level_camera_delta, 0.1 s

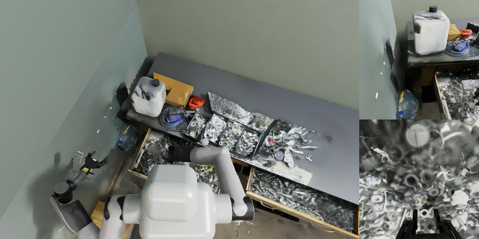R -92 1461 336, -9 99 13, 51 -6 86, 28. L -437 1134 286, 31 56 77, 92 3 -39, 70. Camera 1293, 0 91 40, 100 0 0

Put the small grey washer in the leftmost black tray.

R499507498500500500501
